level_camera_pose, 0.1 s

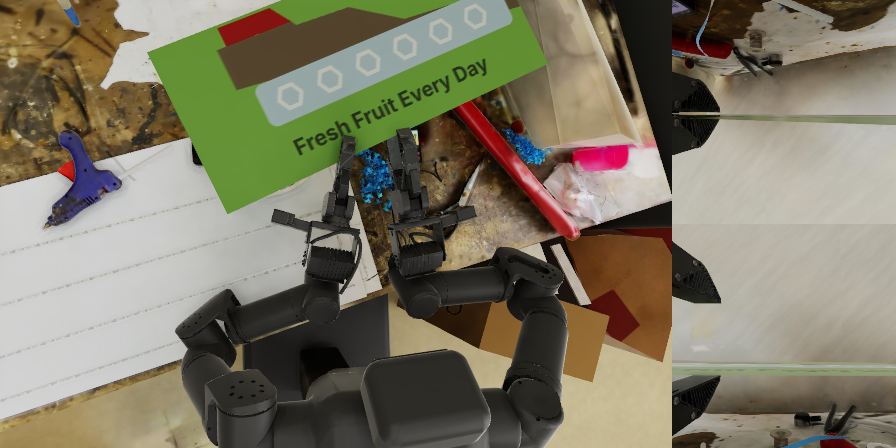R 256 836 203, -19 -4 98, -1 100 4, 67. L 163 865 191, 16 3 99, 1 -100 3, 4. Camera 1066, 16 99 3, 99 -16 0
R564709301481496598499600504067 L541716298516503599501400503004

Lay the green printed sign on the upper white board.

R570710299482499598500600501101 L541715298516502599500400502000
